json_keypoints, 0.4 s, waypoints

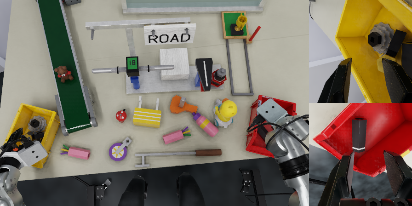R 261 -338 96, 19 -13 -97, 58 -79 22, 38. L 263 392 83, 79 6 -61, -58 -24 -78, 36. Camera 138 14 821, 28 0 -96, -2 -100 0
{"right": {"points": [238.6, -321.9, 212.9, 244.3, -314.9, 89.7, 277.9, -360.6, 102.4]}, "left": {"points": [167.7, 384.8, 156.0, 246.6, 385.5, 61.4, 279.0, 399.0, 105.1]}}

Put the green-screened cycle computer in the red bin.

{"right": {"points": [238.4, -321.9, 212.9, 244.2, -314.8, 89.7, 277.9, -360.9, 102.5]}, "left": {"points": [166.3, 385.6, 196.9, 245.5, 386.7, 102.5, 278.0, 400.4, 147.0]}}
